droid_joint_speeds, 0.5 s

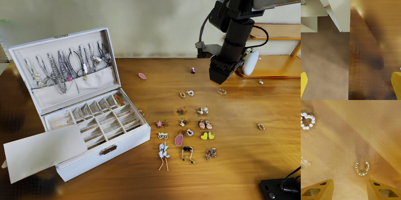R joints 16 110 82 -64 0 -26, 336 -299 65, -2 1 -100, 67 -74 -2, 36. L joints 13 77 98 -84 7 12, 270 445 304, 46 -1 -89, 0 -100 1, 94. Camera -119 -15 453, 69 -10 -71, -9 -99 4

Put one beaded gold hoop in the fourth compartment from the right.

[-0.03, 0.02, -0.08, 0.10, 0.00, 0.00, 0.61, 0.00, 0.00, 0.00, 0.00, 0.00, 0.00, 0.00]
